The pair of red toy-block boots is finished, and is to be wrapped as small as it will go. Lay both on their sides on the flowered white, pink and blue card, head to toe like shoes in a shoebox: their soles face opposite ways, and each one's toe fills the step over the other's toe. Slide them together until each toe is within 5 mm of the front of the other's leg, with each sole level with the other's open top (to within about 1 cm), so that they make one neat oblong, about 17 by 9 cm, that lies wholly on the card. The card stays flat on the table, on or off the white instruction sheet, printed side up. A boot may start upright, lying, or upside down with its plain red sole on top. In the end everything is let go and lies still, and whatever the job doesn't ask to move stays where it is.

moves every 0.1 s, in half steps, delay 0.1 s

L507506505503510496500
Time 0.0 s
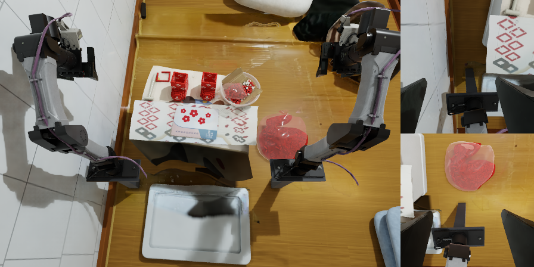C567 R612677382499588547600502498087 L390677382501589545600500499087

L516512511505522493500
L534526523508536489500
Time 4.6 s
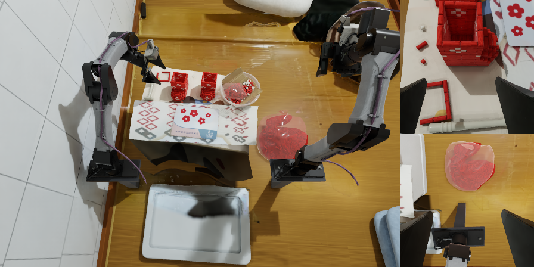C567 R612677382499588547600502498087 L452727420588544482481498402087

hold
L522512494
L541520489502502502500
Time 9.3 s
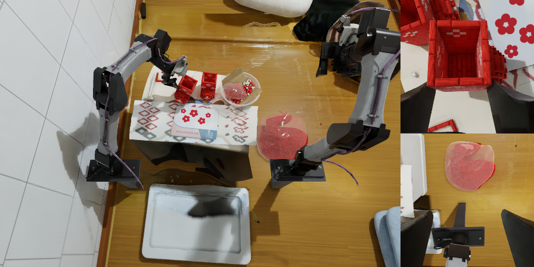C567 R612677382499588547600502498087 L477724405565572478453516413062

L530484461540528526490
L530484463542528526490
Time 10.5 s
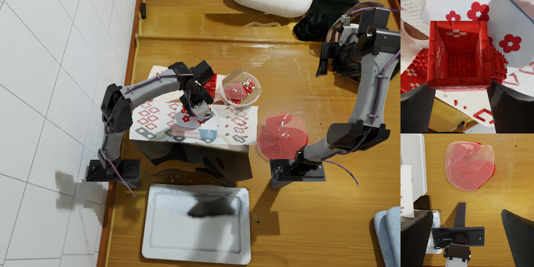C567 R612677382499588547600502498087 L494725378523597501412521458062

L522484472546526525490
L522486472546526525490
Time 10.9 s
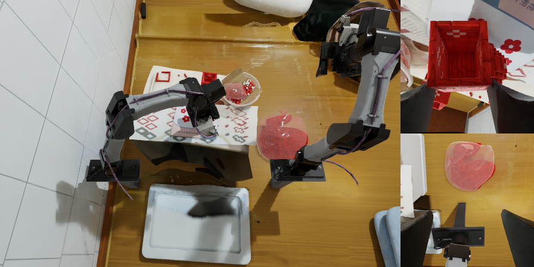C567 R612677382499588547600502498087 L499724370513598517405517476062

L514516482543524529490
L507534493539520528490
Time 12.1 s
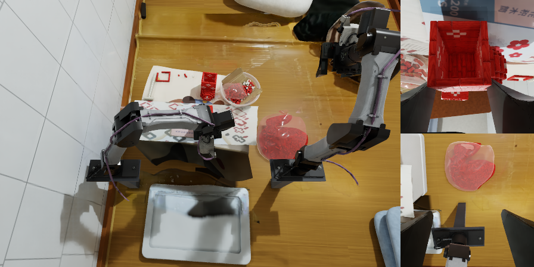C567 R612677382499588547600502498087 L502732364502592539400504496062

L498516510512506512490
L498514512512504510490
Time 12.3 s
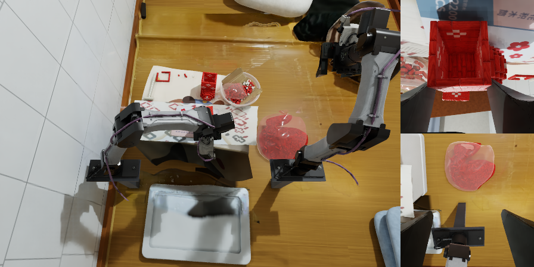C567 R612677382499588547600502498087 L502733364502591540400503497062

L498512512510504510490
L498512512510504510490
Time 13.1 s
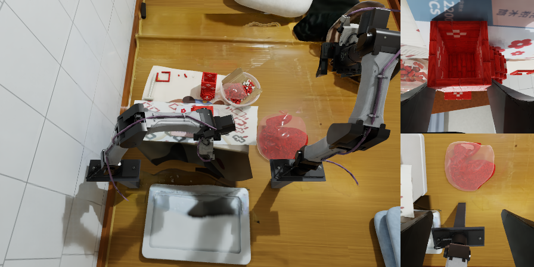C567 R612677382499588547600502498087 L502735365499590544400499499062

hold
L498504502
L498506500
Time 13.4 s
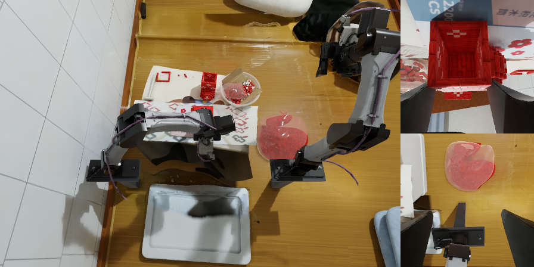C567 R612677382499588547600502498087 L502735365499590545400499499062

L498504500500500500520
L498504500500500502520
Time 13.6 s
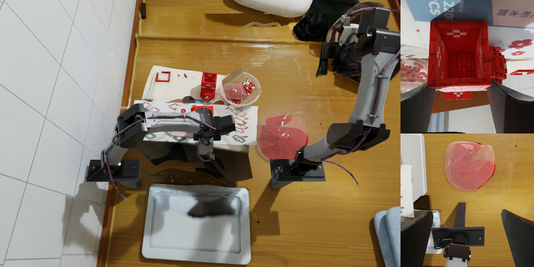C567 R612677382499588547600502498087 L502735365499589545400499499064

L498504500498498502516
L499504496
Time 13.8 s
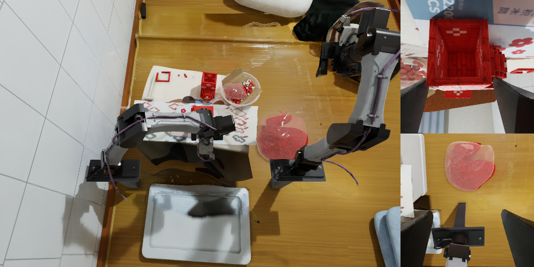C567 R612677382499588547600502498087 L502735366499589546400499499081

L499506496
L501506496
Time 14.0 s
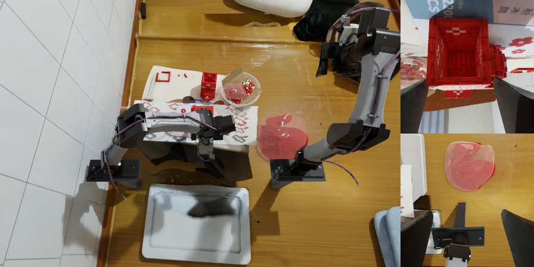C567 R612677382499588547600502498087 L502735366499589546400499499081

L501504496
L503496494
L505486495
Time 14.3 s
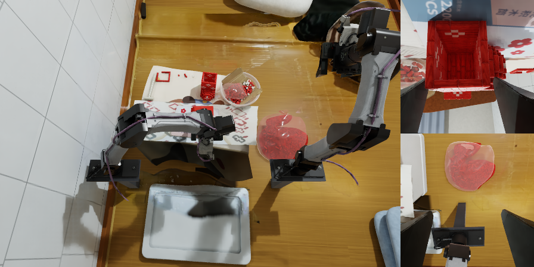C567 R612677382499588547600502498087 L501735365498589545400498499081

L509468498
L509454498499500494500
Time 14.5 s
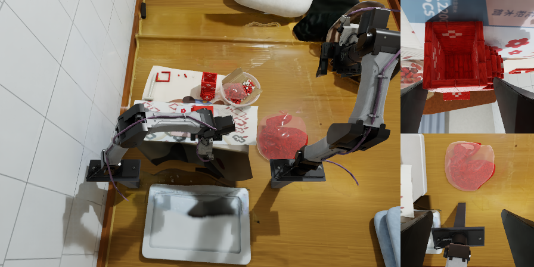C567 R612677382499588547600502498087 L501734365497589545400496499081

L509420498496498489505
L509386496492494486505
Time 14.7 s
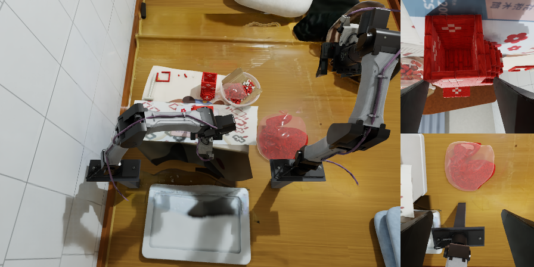C567 R612677382499588547600502498087 L500732365495590544400495499082

L511382508483488472500
L508398520475480459500
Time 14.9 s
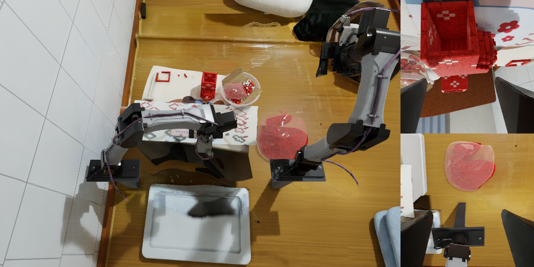C567 R612677382499588547600502498087 L501723364496591541400496499086

L491440535467476457500
L484460542466474457500
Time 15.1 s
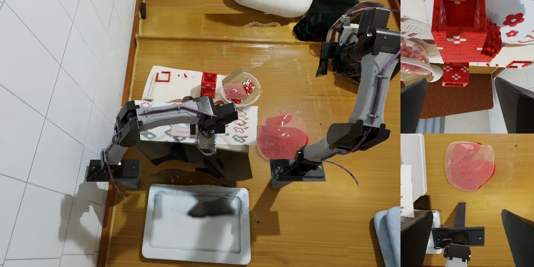C567 R612677382499588547600502498087 L500720368500594534400503493086

L485472538464476456500
L484484532462476456500
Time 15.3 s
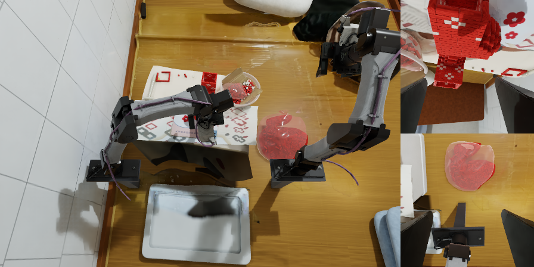C567 R612677382499588547600502498087 L499719373508596527402513485086

L481492527459478460500
L483494527457478459500
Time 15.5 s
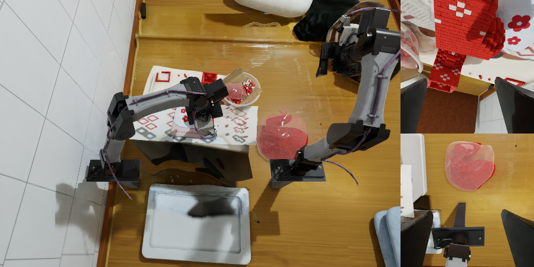C567 R612677382499588547600502498087 L498720376513597521404518479086

L485490526457478457500
L487486526457478457500
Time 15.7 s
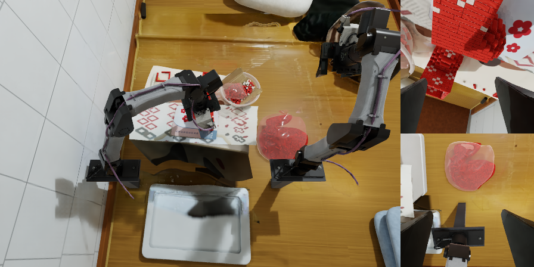C567 R612677382499588547600502498087 L496722380520597512407522470086

L487484524460480456500
L489482524460480456500
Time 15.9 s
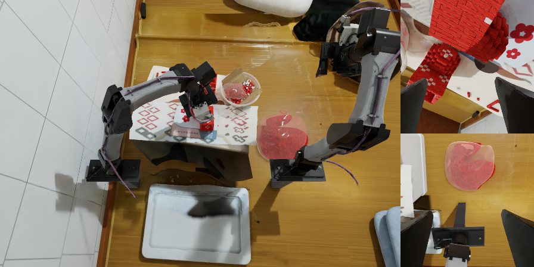C567 R612677382499588547600502498087 L495723384527596504412527462086

L488484522459480458500
L492482523460480456500
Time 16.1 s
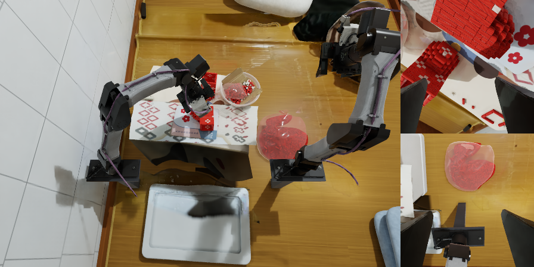C567 R612677382499588547600502498087 L493724387536593498417531453086

L494488523458480455500
L492494523455480457500
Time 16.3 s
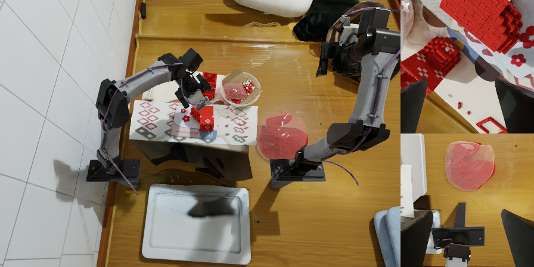C567 R612677382499588547600502498087 L491724392547588491425535444086

L491498525455480459500
L493508525453480460500
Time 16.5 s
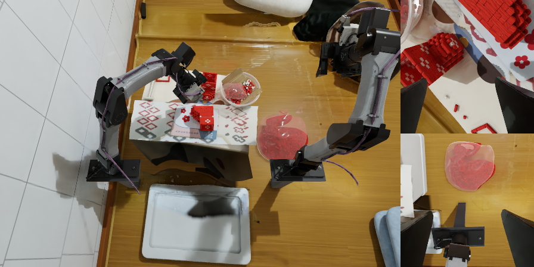C567 R612677382499588547600502498087 L490723395555583488431537438086

L493514525452480462500
L493512525453480460500
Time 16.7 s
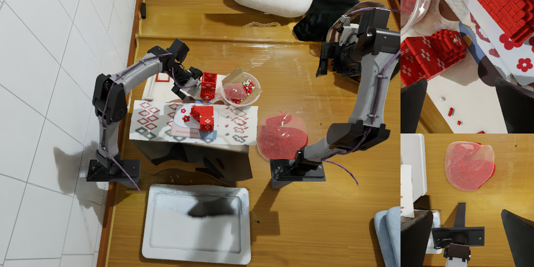C567 R612677382499588547600502498087 L488725399564575483440535429086

L493506527453480458500
L493504527453480458500
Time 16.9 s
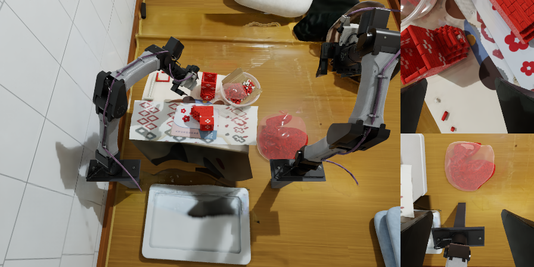C567 R612677382499588547600502498087 L487726404572567481447534422086

L491506527451480460500
L489506524451482460500
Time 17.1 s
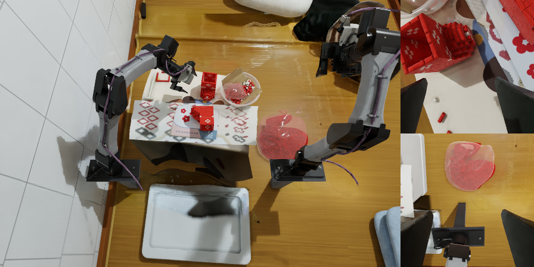C567 R612677382499588547600502498087 L486727408579558480455531416086

L487504526451482460500
L486500528451480460500
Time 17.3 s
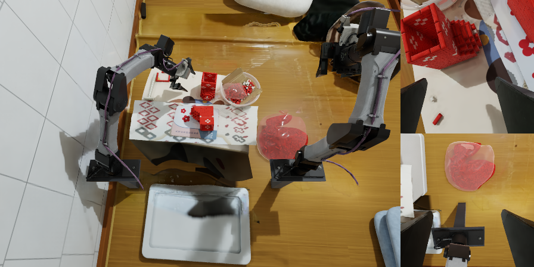C567 R612677382499588547600502498087 L485728412585549480463527411086

L485500526449480460500
L484502517446484463500
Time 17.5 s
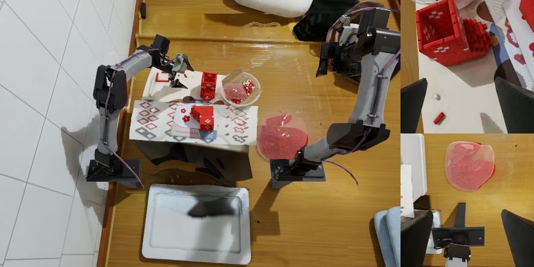C567 R612677382499588547600502498087 L484729417591539483472525408086

L485502501450490474500
L493504497450492476500
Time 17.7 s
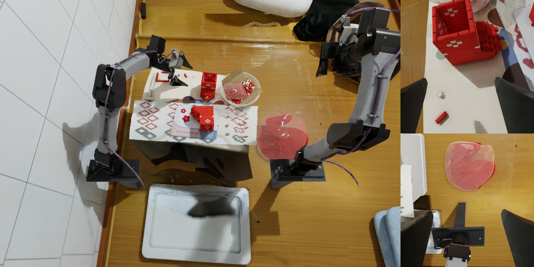C567 R612677382499588547600502498087 L483730419594530484477518404086

L498502498458490476500
L496504491457492480500
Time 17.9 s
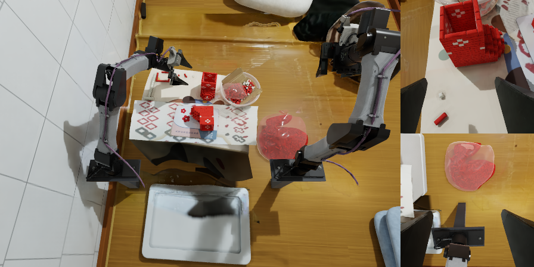C567 R612677382499588547600502498087 L484729422596524485480519404086

L494512477453496491500
L501508476460500496500
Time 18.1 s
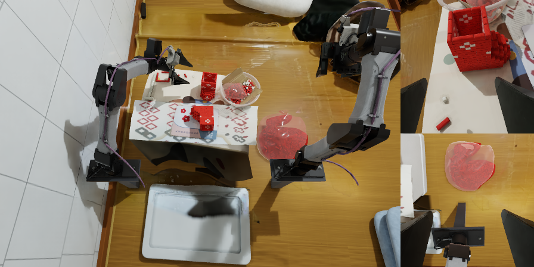C567 R612677382499588547600502498087 L484729422597518487484514402086

L506508479474502499500
L510508480482502499500
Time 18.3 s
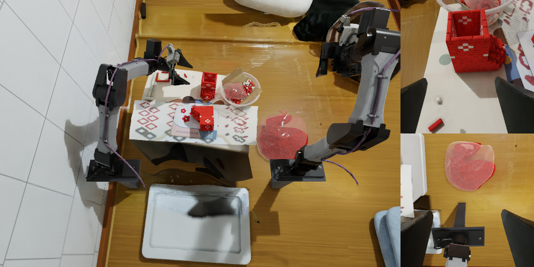C567 R612677382499588547600502498087 L485729422598517486485507401086

L514508480488504500500
L510510481488504500500
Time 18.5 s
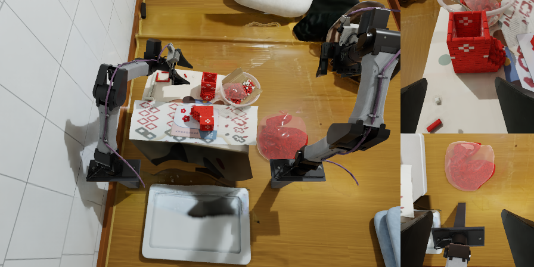C567 R612677382499588547600502498087 L485729422598516487486505401086

L510510481490504500500
L505508485492504498500
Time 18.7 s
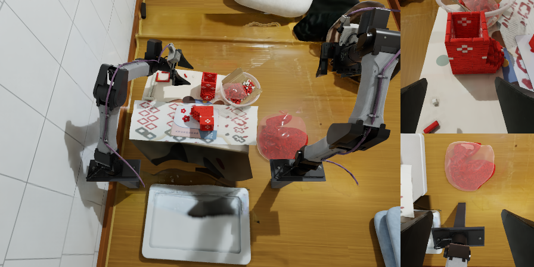C567 R612677382499588547600502498087 L485730421598516486486503401086

L504504489494504499500
L505504487
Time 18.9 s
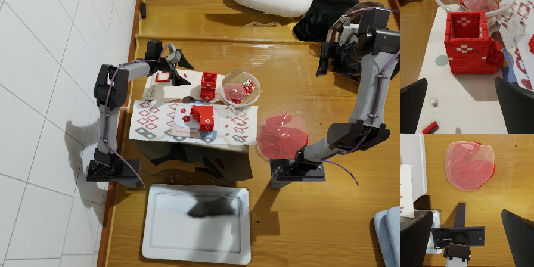C567 R612677382499588547600502498087 L486730421598516486486502401086

L505504487
L502502488
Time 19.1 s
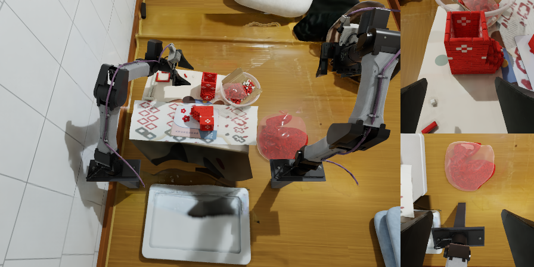C567 R612677382499588547600502498087 L486730421598516486485502401086

L502502490
L500504492
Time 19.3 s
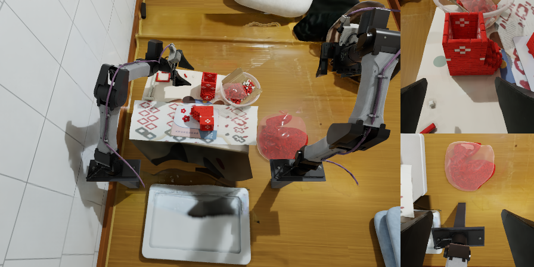C567 R612677382499588547600502498087 L486730420598515485484501401086

L499504494
L501504496
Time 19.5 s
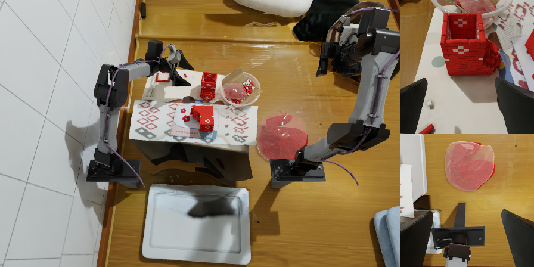C567 R612677382499588547600502498087 L486730420598515484484500401086

hold
hold
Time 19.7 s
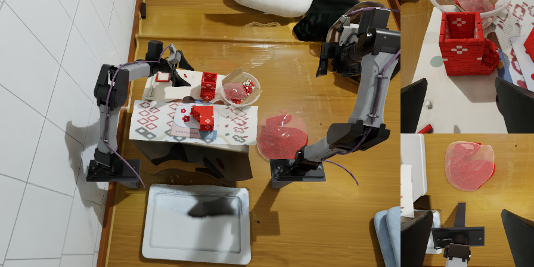C567 R612677382499588547600502498087 L486730419598515484484500401086

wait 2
L520506500
L541514498
L538514495
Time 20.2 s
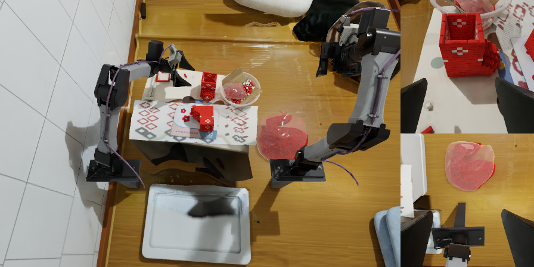C567 R612677382499588547600502498087 L489731419598514483482502402086

L538516495495496503500
L532508504497492504500
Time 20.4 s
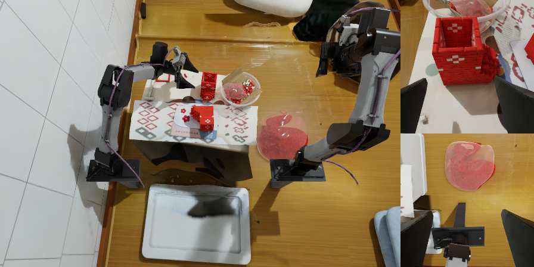C567 R612677382499588547600502498087 L493732417597514481481501402086

L529508506497492504500
L526512505497492506500
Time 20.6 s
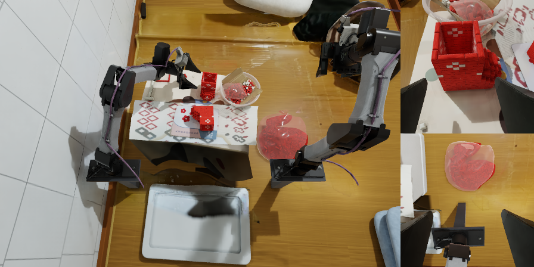C567 R612677382499588547600502498087 L495733417597514482481501402086

L521510508497492504500
L518504512502492502500
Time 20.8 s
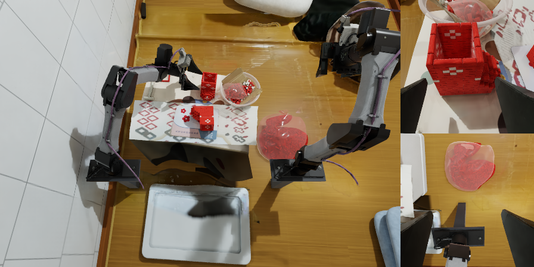C567 R612677382499588547600502498087 L497734416597514481481499402086

L516500513502492502500
L518500512502494502500
